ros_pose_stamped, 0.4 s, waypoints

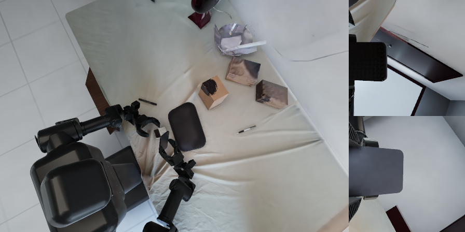R 340 49 190, -11 96 25, 84 23 -49, 69. L 327 124 213, 41 -88 24, -83 -26 49, 94. Camera 343 -63 1263, 12 20 -97, 87 -49 0
right_pose: {position: {x: 0.3396, y: 0.0490, z: 0.1902}, orientation: {x: -0.513, y: -0.337, z: -0.352, w: 0.707}}
right_gripper: {position: 0.0689}
left_pose: {position: {x: 0.3270, y: 0.1242, z: 0.2128}, orientation: {x: 0.590, y: -0.183, z: 0.532, w: 0.579}}
left_gripper: {position: 0.0942}

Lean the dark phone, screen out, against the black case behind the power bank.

right_pose: {position: {x: 0.3356, y: 0.0605, z: 0.1940}, orientation: {x: -0.503, y: -0.339, z: -0.351, w: 0.713}}
right_gripper: {position: 0.0548}
left_pose: {position: {x: 0.3274, y: 0.1206, z: 0.2146}, orientation: {x: 0.582, y: -0.181, z: 0.537, w: 0.583}}
